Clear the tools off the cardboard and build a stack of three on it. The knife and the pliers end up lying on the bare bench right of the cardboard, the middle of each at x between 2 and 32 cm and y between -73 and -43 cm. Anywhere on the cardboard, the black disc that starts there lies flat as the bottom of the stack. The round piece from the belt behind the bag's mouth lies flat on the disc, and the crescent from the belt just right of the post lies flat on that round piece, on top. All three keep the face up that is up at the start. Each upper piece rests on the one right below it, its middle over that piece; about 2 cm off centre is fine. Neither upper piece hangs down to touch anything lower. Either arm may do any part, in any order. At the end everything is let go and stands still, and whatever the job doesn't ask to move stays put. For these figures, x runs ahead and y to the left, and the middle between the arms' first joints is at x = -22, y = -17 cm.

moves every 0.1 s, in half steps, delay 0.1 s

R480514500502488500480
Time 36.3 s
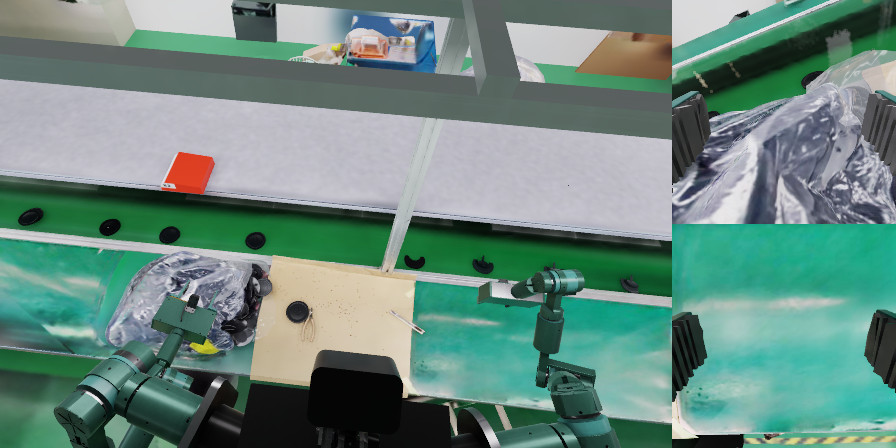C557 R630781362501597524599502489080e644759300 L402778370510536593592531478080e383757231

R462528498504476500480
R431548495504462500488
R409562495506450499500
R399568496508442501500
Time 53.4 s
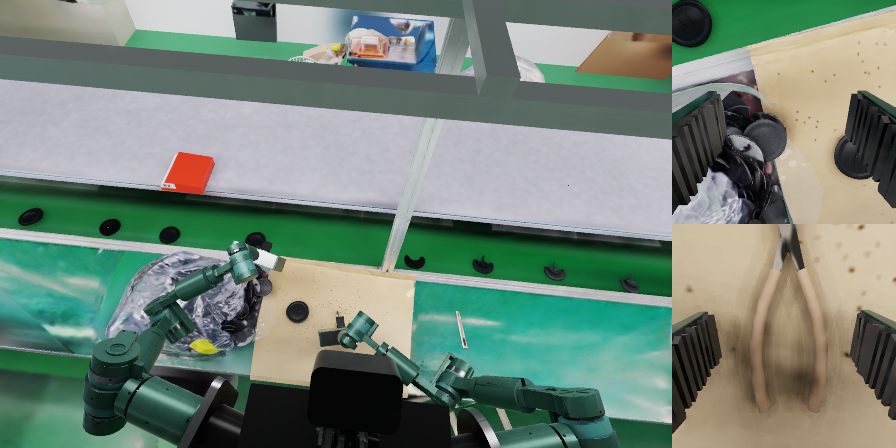C557 R511829354494591540599500514065e576759290 L451787399514592538593501464063e386749341

R502514498
R502510500e508494521
R500506500500500500460e508494521
R502502504500500498460
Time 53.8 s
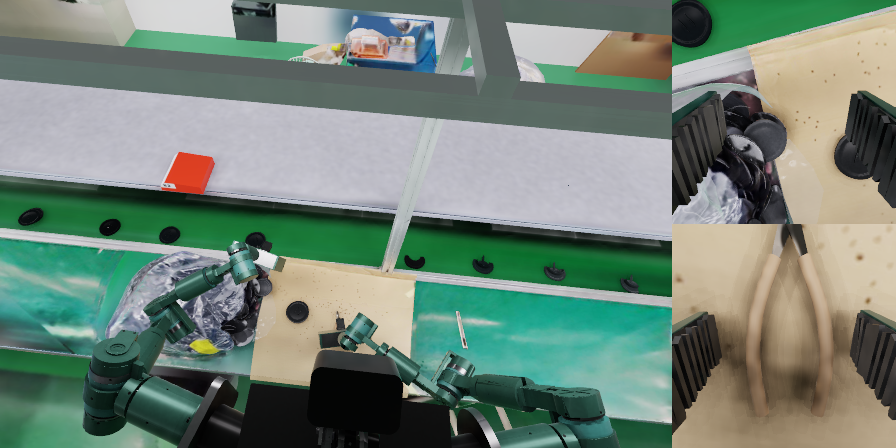C557 R511832354494591540599500514061e577759291 L451787399514592538593501464063e386749341

R500500500500500500460
R498498500500500502460
R500500500500500500460
R498500500500500500460
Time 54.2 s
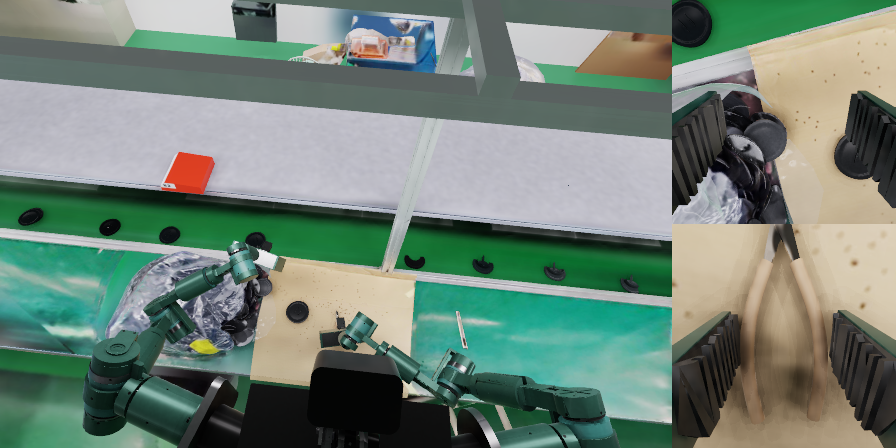C557 R512832354495591540599500514044e578759292 L451787399514592538593501464063e386749341

R500500500500500500460
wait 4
R508476499
R516450498
R564460493
R607474489498498500490e607536507
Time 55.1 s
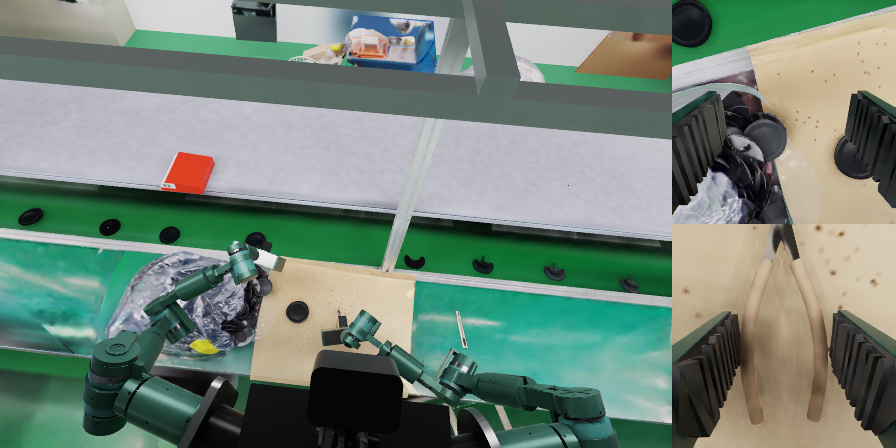C557 R515825354494591540599500514044e582760292 L451787399514592538593501464063e386749341

R633496484e627536503
R635502488498498498490
R637508484
R637506486496500498490
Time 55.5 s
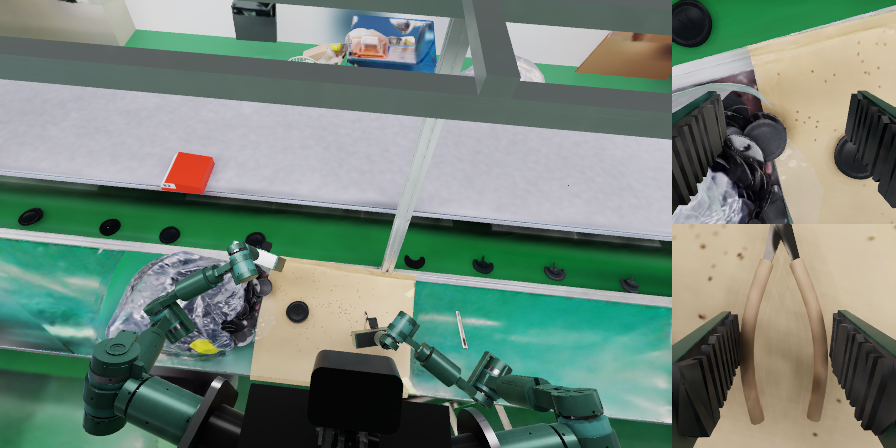C557 R545823351494592539599500515044e610767291 L451787399514592538593501464063e386749341

R637506486
R637504486
R635504484498498498490
R637504486
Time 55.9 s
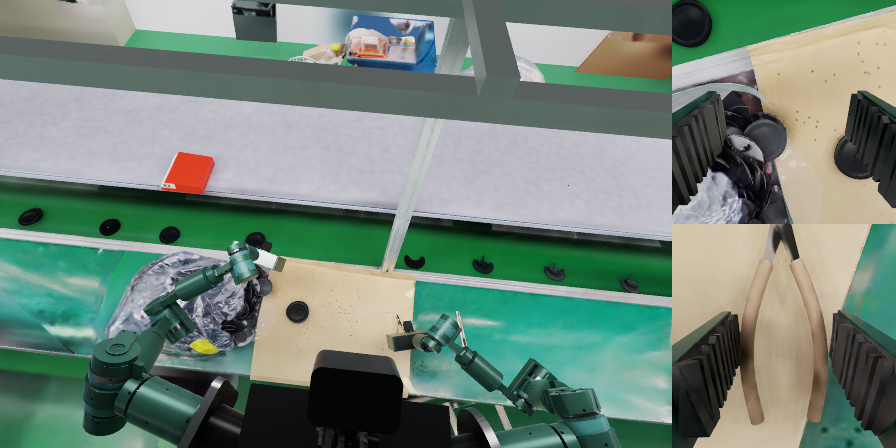C557 R573824347494593536599501516044e636766287 L451787399514592538593501464063e386749341

R624512489496498498490
R609520489
R576536492e563478465
R548550493e531492467
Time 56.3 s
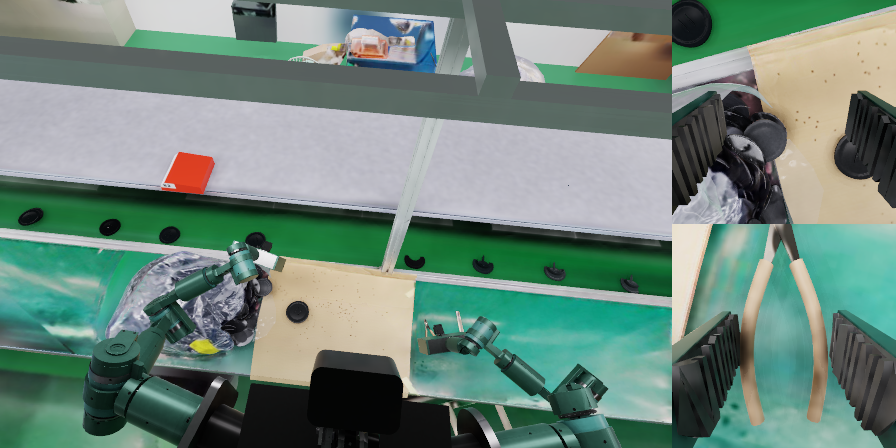C557 R593827346494593535599501516044e656760283 L451787399514592538593501464063e386749341

R521540494
R510526499
R502512500500500500520
R500502500500500500520
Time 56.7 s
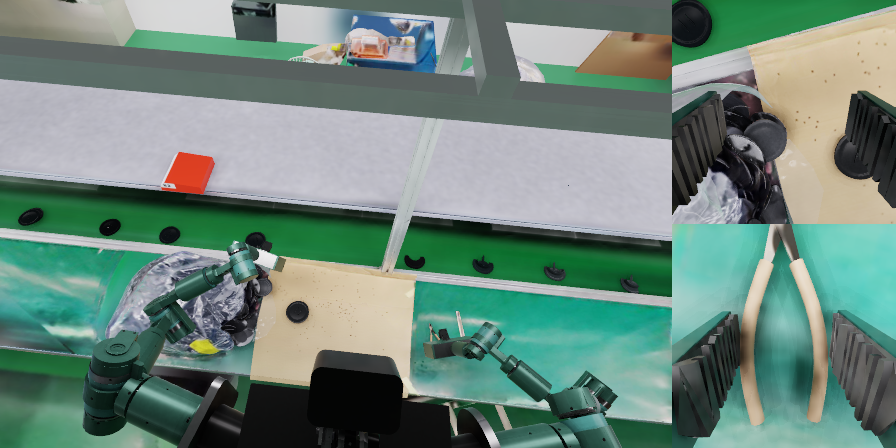C557 R598835345494594535599500516046e659760279 L451787399514592538593501464063e386749341

R500500500500500500517
R500500500500500500506
hold
hold
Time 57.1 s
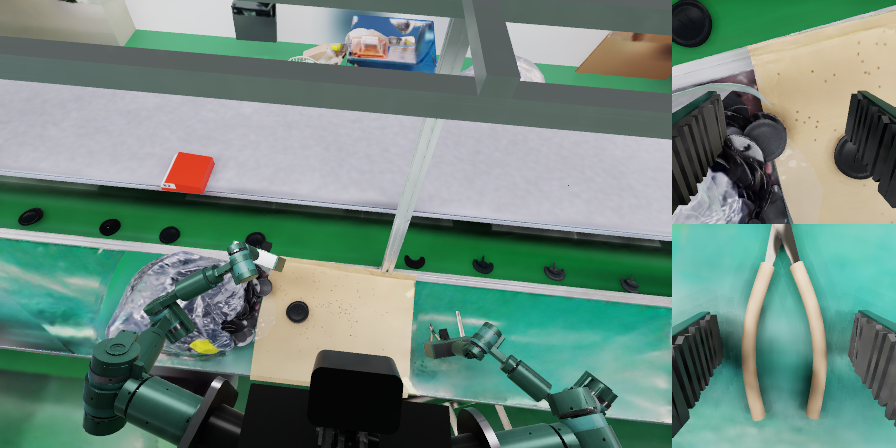C557 R597835345494594535599500516063e659759279 L451787399514592538593501464063e386748341

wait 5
R500478500 L493500511503518510517
R500458500 L488498519506534517517
R502438502 L478494537511556529509
R502426500 L471492547514576541500
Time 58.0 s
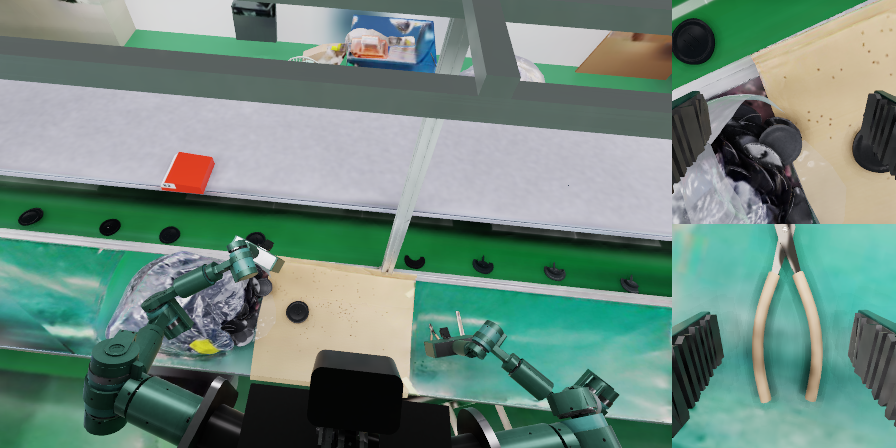C557 R597827344494594535599501517063e660758281 L450787403512592538579515440079e384744344

R500440502 L465488554517580545500
R500458502 L468488556517584545500
R502478502 L468490556517584545500
R500494502e509488513 L465492554517582543500e473466513
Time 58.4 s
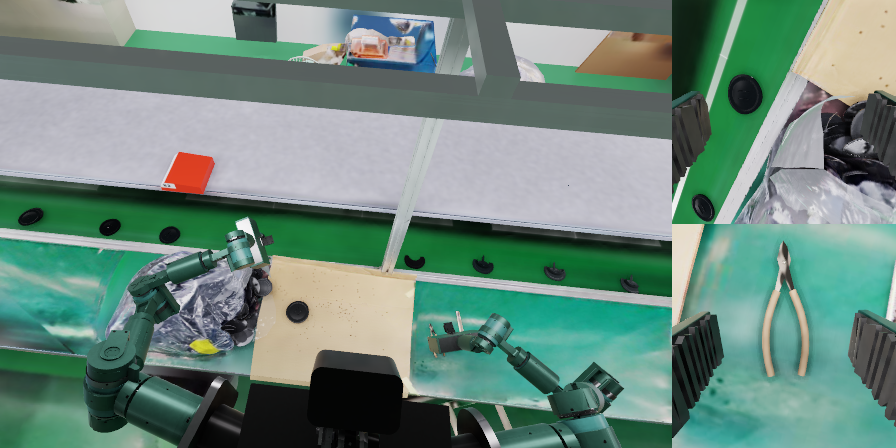C557 R597817345493593535599501517063e662756285 L443785414507590544518542411079e378734350

Re509488513 L465494554513584545500e481468512
L467494554511582549500
L467492554509580551500
L465494554507580552500
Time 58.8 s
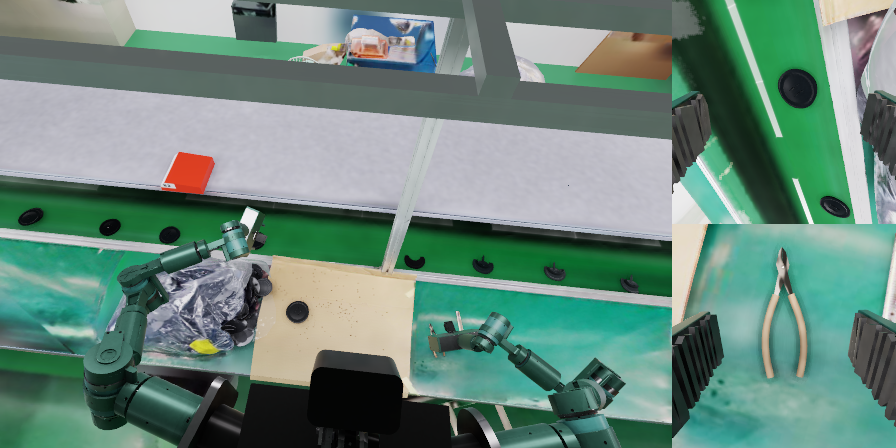C557 R597817345494593535599501516063e663754287 L437784424505588547454544423079e374727353

L467498554507580552500
Re509488513 L469504551507580552500
Re510486515 L474520543507580552500
L478532537509580551500e498498500
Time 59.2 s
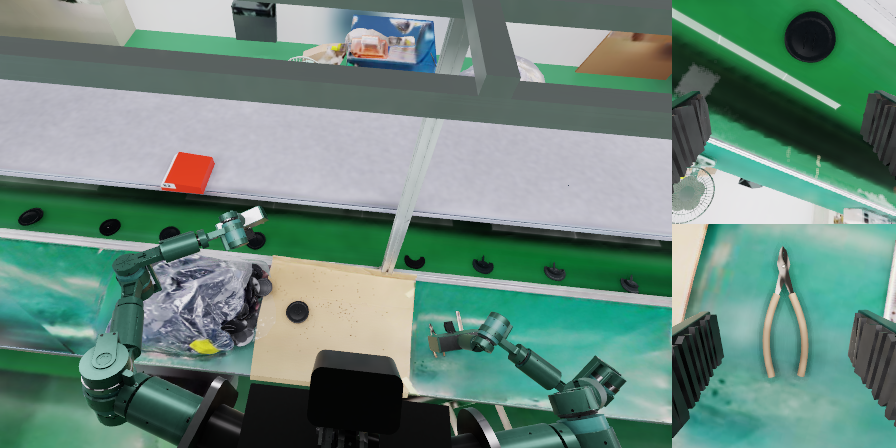C557 R597817345494593535599501516063e663753288 L430785436500586551403513478079e374721356

L481572530505546530500e509526491
L484610524501512508500
L493624511
Re510486515 L502620502
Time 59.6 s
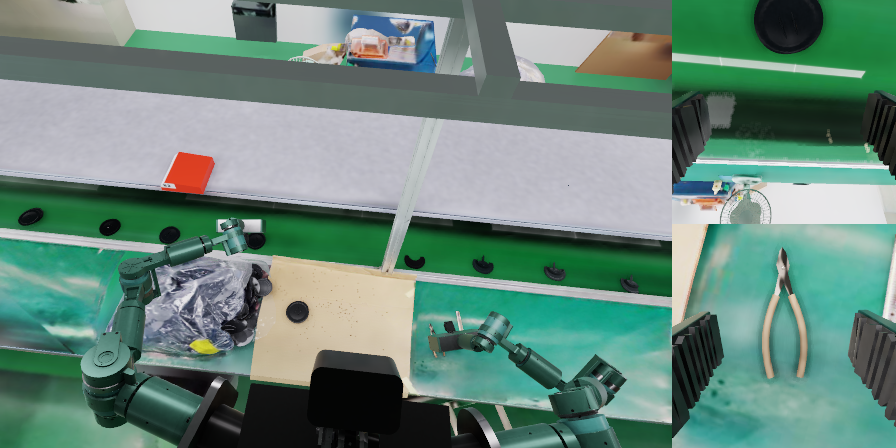C557 R597817345494593535599501516063e664753289 L426805442500585553400500499079e377726355

Re510484515 L502612498
L502598496
L502570498
L504546498
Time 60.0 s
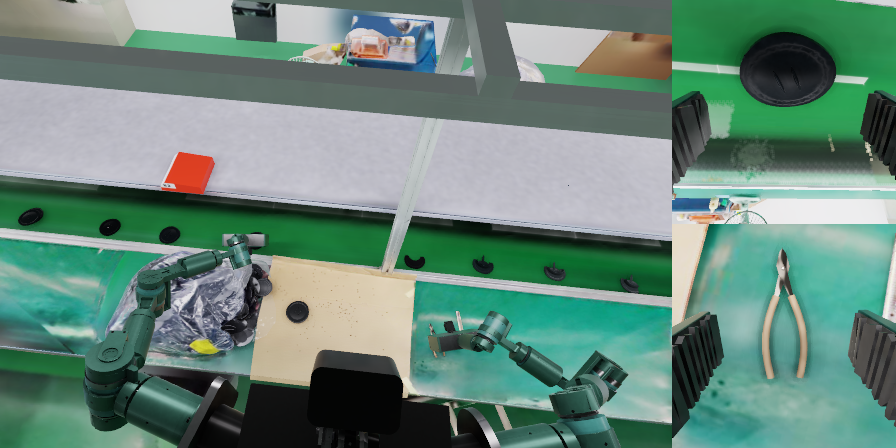C557 R597817345494593535599501516063e665751290 L426825441499585553400500499079e384734352

L502524498
Re507490509 L502506498
Re505490510
hold
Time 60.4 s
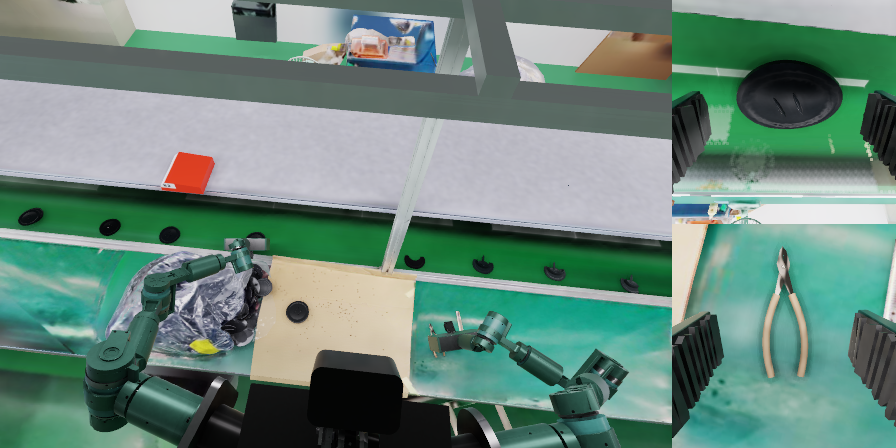C557 R597817345494593535599501516063e665751291 L426828441500585553400500499079e387736351

hold
hold
L497514514
L493528529
L498522520
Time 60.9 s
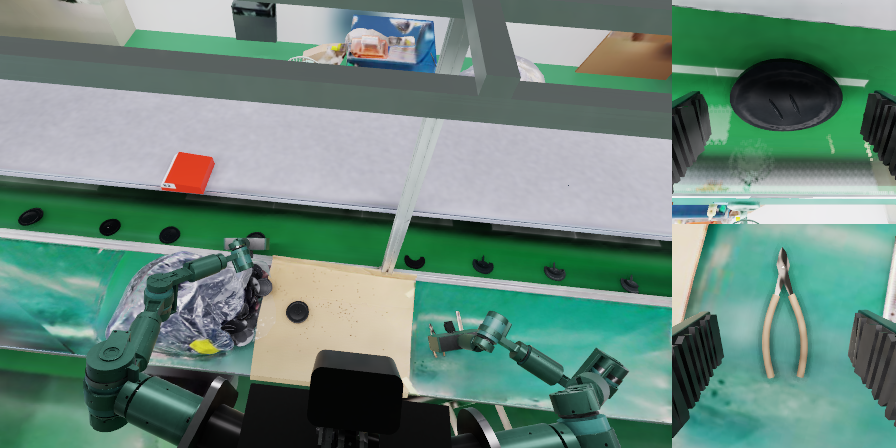C557 R597817345494593535599501516063e665750291 L425830443499585553400500499079e389736351

L503514508
L503508508
L501504512
L501502514
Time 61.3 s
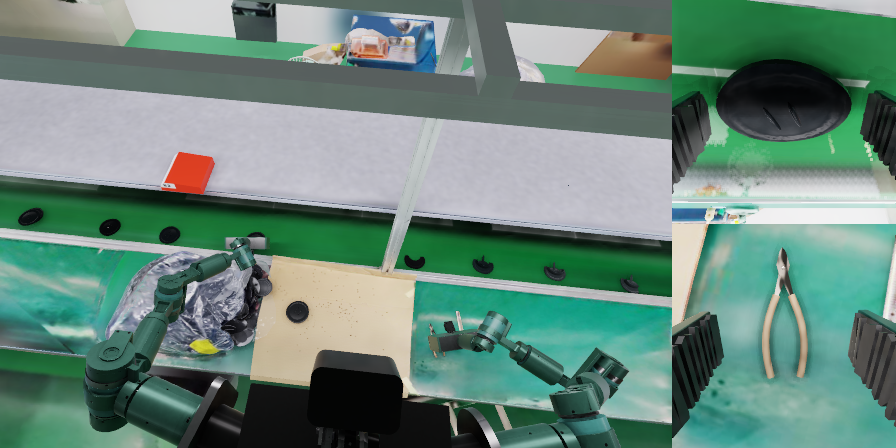C557 R597817345494593535599501516063e665750291 L425834446499585553400500499079e396738351

L501500514
L501500508
hold
hold
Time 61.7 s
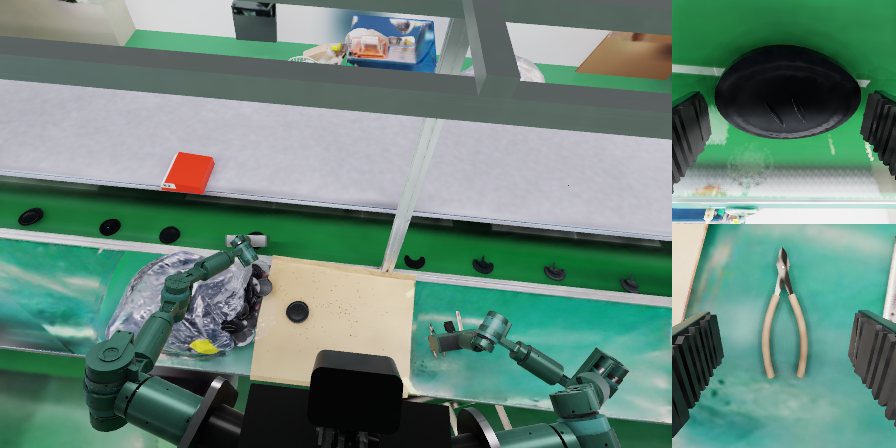C557 R597817345494593535599501516063e665750291 L425834448499585553400500499079e399738351

hold
hold
L500500504
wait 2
L500500500500500500484
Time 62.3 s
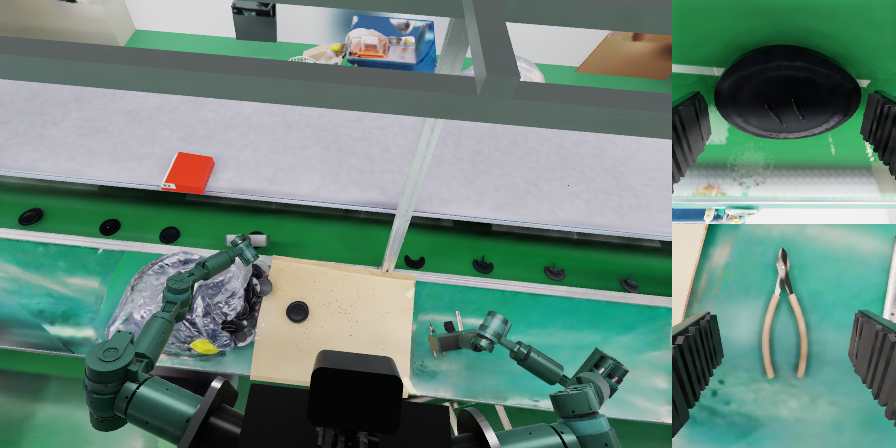C557 R597817345494593535599501516063e665750291 L425834449500585553400500499079e400738351

L500500500500500500484
L500500500500500500487
L500500500500500500487
L500500500500500500487
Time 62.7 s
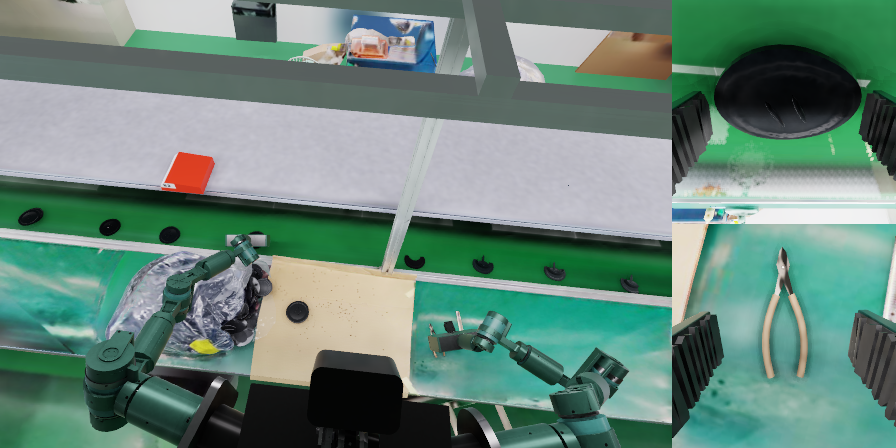C557 R597817345494593535599501516063e665750291 L425834449500585553400500499078e399737352

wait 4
L506476497
L510450495
L541430486
L568422481
L600444475502502500490
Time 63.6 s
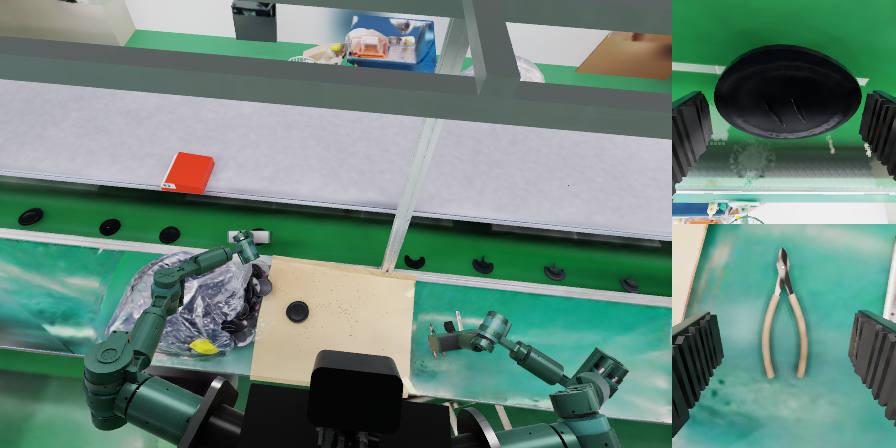C557 R597817345494593535599501516063e665750291 L432823446499585553400500499078e394733354

L614472472504502500490
L624482457
L621486449502502500490
L601490425504502500490e541524484
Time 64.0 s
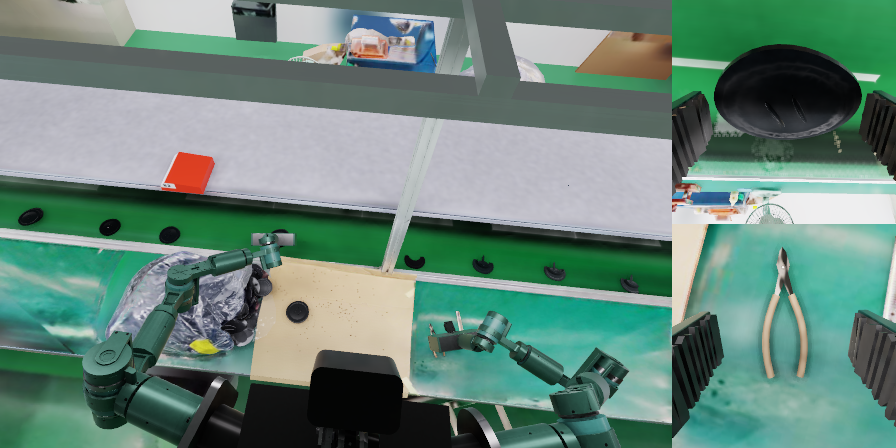C557 R597817345494593535599501516063e665750291 L459815437501584555400501500078e403733354

L580496401e516534478
L546502387
L527506375502502500490
L513510372
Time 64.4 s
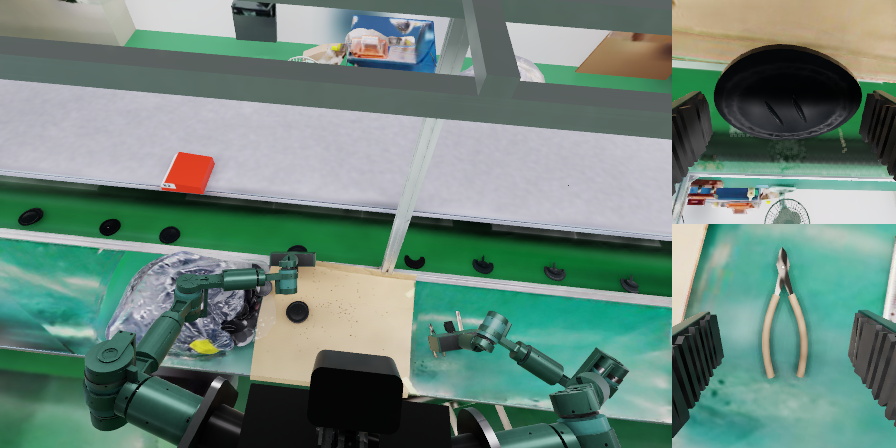C557 R597817345494593535599501516063e665750291 L472815414502583556400501501078e406739350

L509510372502502502490
L507510373
L507510375
L508508387500502500490e501548452
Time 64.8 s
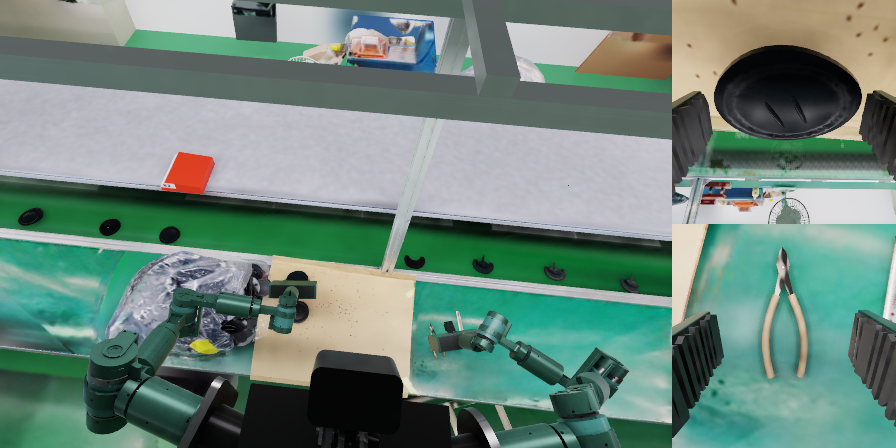C557 R597817345494593535599501516063e665750291 L473816387501582557400501501078e403748343

L509508394e505546449
L506506421
L504504445502500500490
L501502476
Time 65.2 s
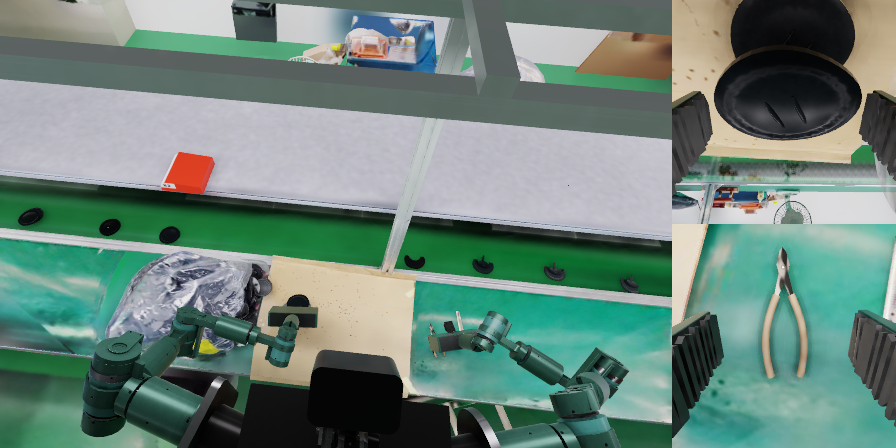C557 R597817345494593535599501516063e665750291 L474817370501581558400500502078e404755335

L501500494
hold
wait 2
L498514502
L496528502
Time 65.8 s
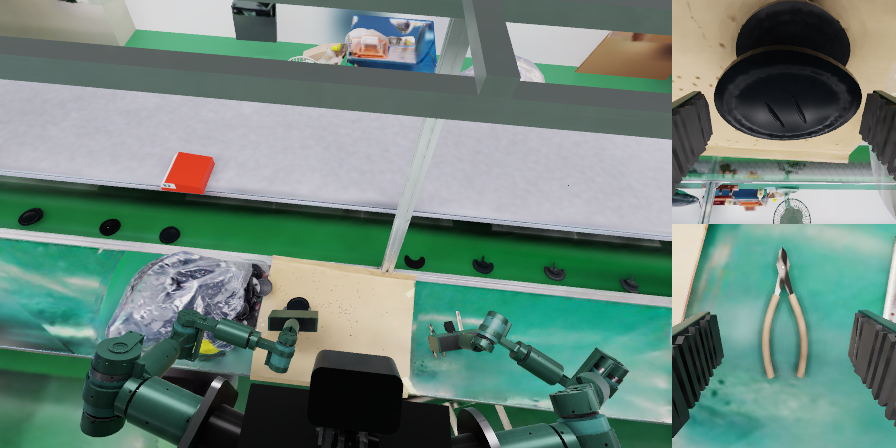C557 R597817345494593535599501516063e665750291 L474818369502581558400500502078e405756334

L494530503
L494528503
L498520502
L500514500
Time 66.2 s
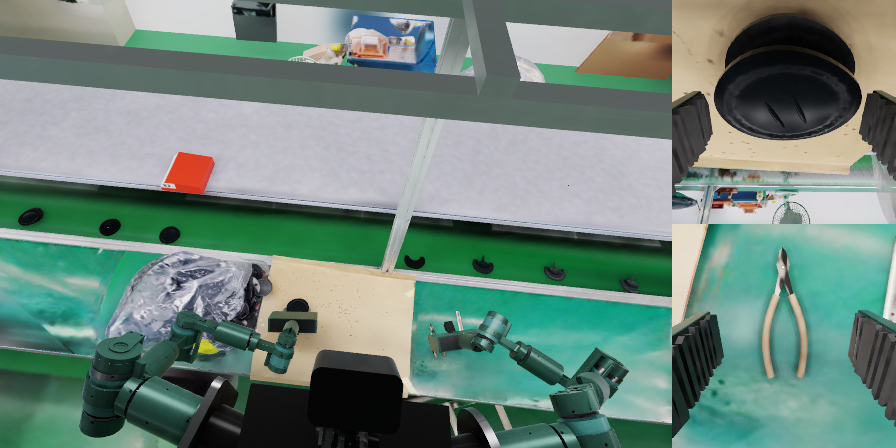C557 R597817345494593535599501516063e665750291 L473824369502581558400500502078e404756333

L500506500500500500514
hold
hold
hold
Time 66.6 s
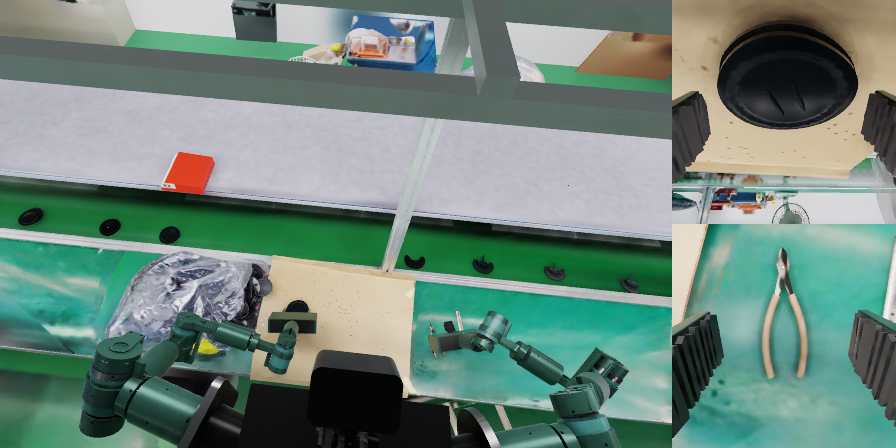C557 R597817345494593535599501516063e665750291 L473825369501581558400500502080e404757333

hold
hold
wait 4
R499500514501518508518 L499480490
R497500528500534516518 L500458478
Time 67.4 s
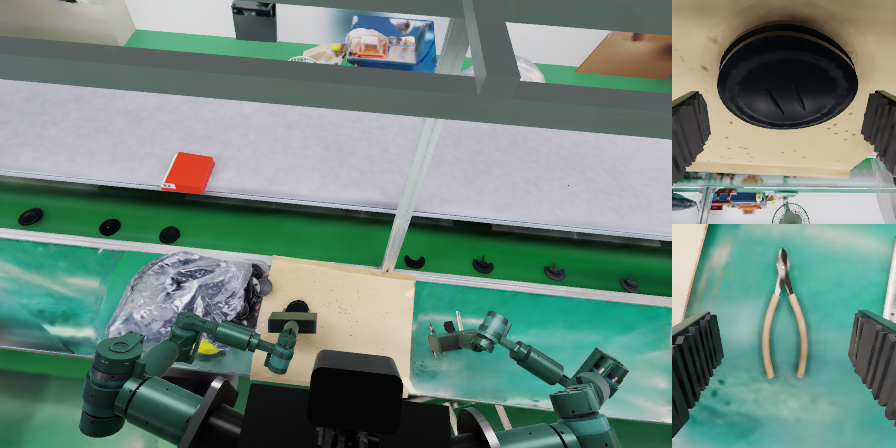C557 R597817346494593535599502514067e665751291 L473824369502581558400500502080e403756333

R495502549499558528509 L488444501498502500500
R493502563500580536500 L475438527496504500500
R491502569500586538500 L458428561496504500500
R491500571500586540500 L448424582494506501500
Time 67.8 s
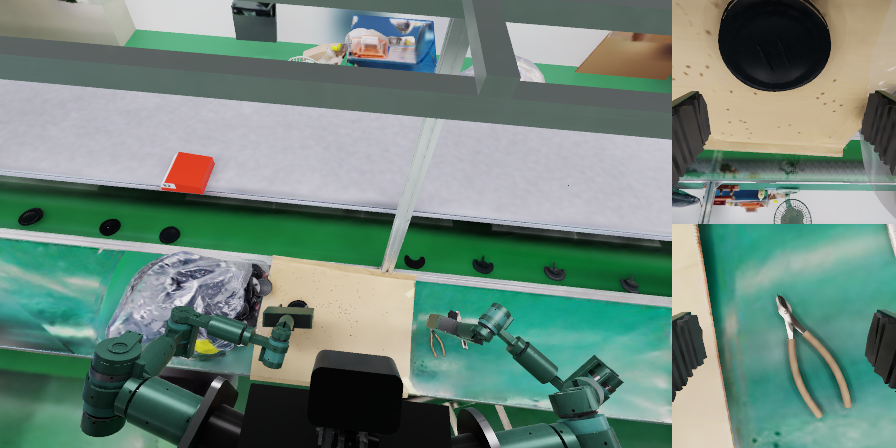C557 R597817357491592539591523466081e659756289 L470813371503583556400500505080e399753337

R492502573500588542500 L441418593494506501500
R489502571500588542500 L443416590494504501500
R489502571500588542500 L448424584496504500500
R489504571500586542500 L455434573496504498500e456456523
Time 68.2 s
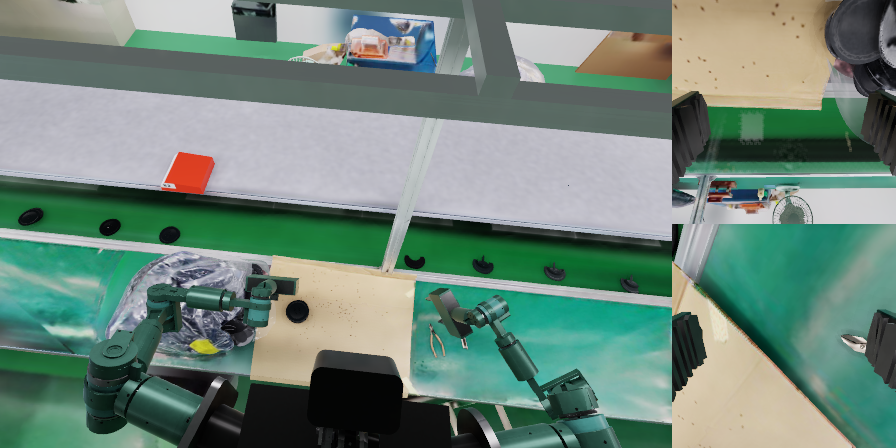C557 R595817372491589545539545420081e644765286 L458796390504585552400499509080e387741347

R489504571499584546500 L467450554
R488504574497584553500e386520506 L476468537498502500500
R490506573498584555500e382512510 L490484517
R487506572498584555500 L496494504
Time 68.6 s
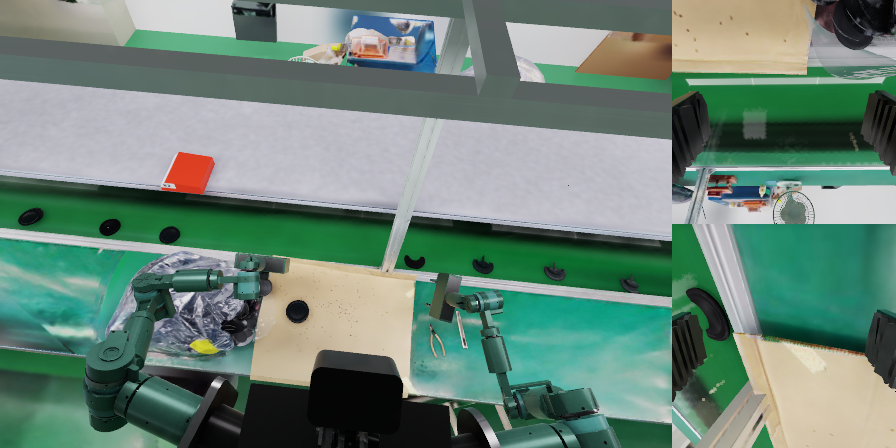C557 R593819388490586550466544417081e622770286 L452787399506586550401500512080e381734351

R487506572499582552500
R487506572499582552500
R489508564497582553500
R488508558499582552500
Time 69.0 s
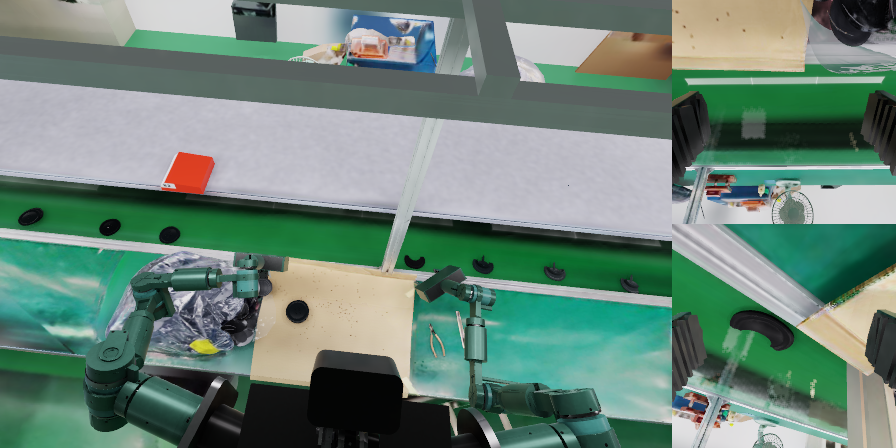C557 R591821405490582556407513465081e600767294 L452786400506586550401500511080e380734351

R485522564499546530500
R480536575499508508500e477456571
R488528562e486462560
R490520539
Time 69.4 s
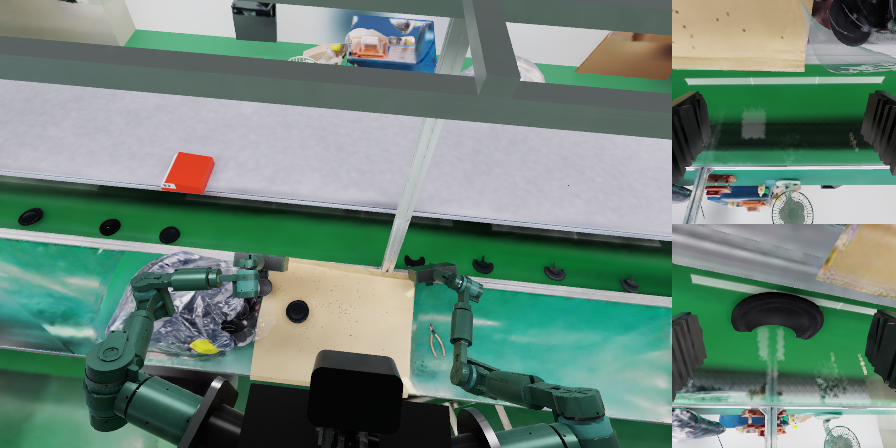C557 R588826417491581558401500484081e591760303 L452786400506586550401500511080e380734351

R492510517
R498502504
hold
hold
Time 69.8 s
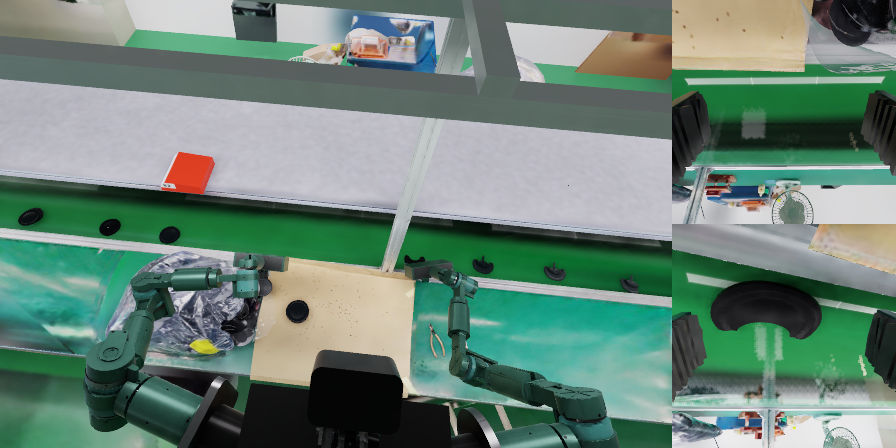C557 R586828420490581557401499483081e591757307 L452786400506586550401500511080e380734351

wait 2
R507510509
R512520517
R514520521
R512518519
R507514513e500488516
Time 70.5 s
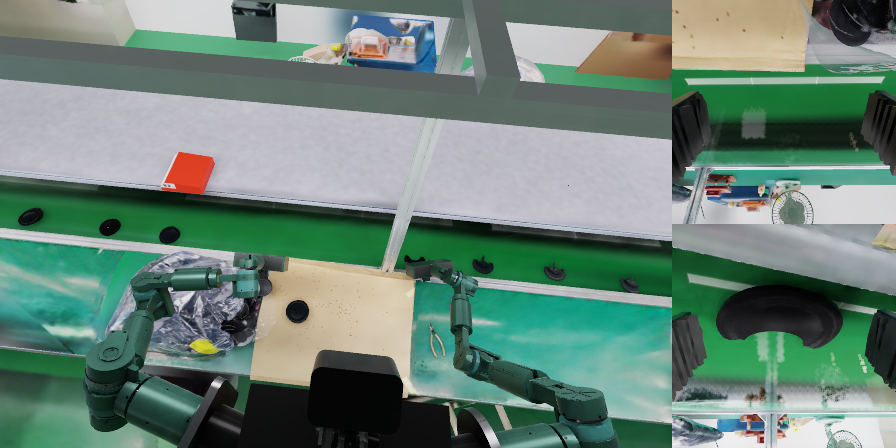C557 R588832423490581557401500483081e593756311 L452786400506586550401500511080e380734351

R503512508e493490511
R497508508
R497504512
R498500516
